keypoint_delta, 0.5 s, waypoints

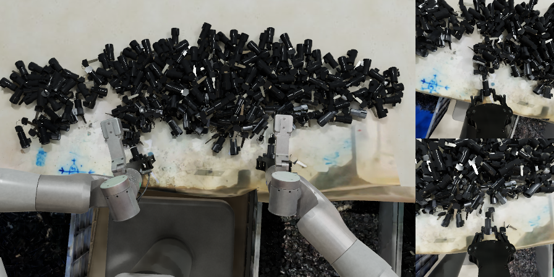R 158 1245 52, 2 94 34, 100 0 -7, 29. L -190 1235 45, 0 94 35, 96 -10 28, 29. Camera 1292, -1 100 8, 100 1 0

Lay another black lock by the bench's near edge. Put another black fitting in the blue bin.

R499503487529500496470500501 L438501480465503490522498503
